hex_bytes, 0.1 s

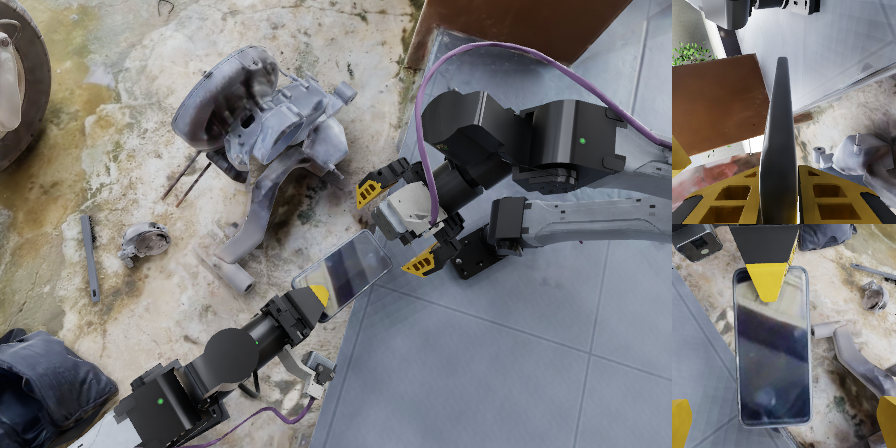R 67 559 125, -66 64 -39, -58 -10 81, 92. L -25 625 47, 70 41 58, -38 91 -19, 11. Camera 976, 0 97 24, 100 0 0

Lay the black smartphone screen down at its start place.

8087FA7E38008008000008027FE7F87FF81378CFFF
